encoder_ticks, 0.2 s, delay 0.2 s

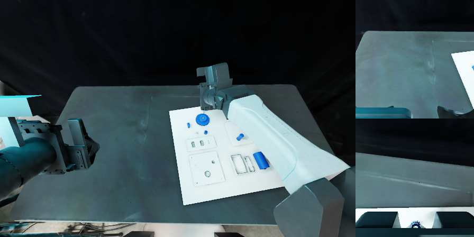R joints 17 138 121 -30 5 6, 581 -87 71, 68 11 -73, 15 -99 -1, 12. L joints 1 72 72 -41 -1 0, 338 258 233, 75 2 -67, 2 -100 -1, 74. Camera 232 14 552, 51 3 -86, 1 -100 -2
2237,3623,3430,1707,2107,2119,12,2057,2869,2864,1580,2042,2049,74

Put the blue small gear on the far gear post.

2238,3648,3436,1708,2112,2116,0,2057,2869,2864,1580,2042,2049,74
